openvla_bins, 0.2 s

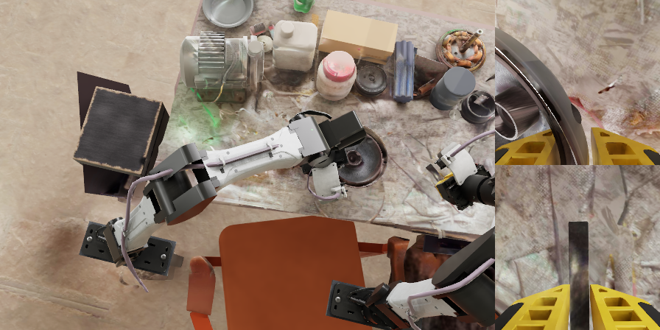R 453 40 1068, -24 -10 97, 80 -58 14, 13. L 181 -4 1059, 32 20 93, -93 28 26, 18. Camera 1114, 0 -24 -97

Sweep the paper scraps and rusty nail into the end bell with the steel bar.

128 128 128 128 128 128 0 126 131 136 125 123 129 0
